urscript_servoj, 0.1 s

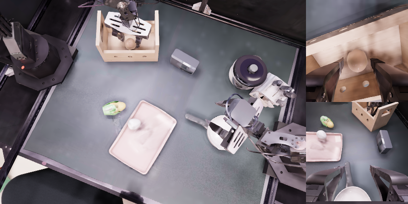R joints 15 -22 57 -63 28 77, 10 -138 142, 24 69 -68, 97 -23 11, 54. L joints 34 7 34 1 47 -61, 185 204 39, -1 0 -100, 3 -100 0, 49. Camera -143 1 708, 21 6 -98, 35 -94 1
servoj([0.2669, -0.3823, 0.9956, -1.1011, 0.4872, 1.3394]) # right
rq_move(0) # right
servoj([0.5954, 0.1212, 0.5984, 0.0201, 0.8285, -1.0622]) # left
rq_move(22) # left

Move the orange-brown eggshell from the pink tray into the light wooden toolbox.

servoj([0.5934, 0.1161, 0.5941, 0.0201, 0.8340, -1.0641]) # left
rq_move(17) # left
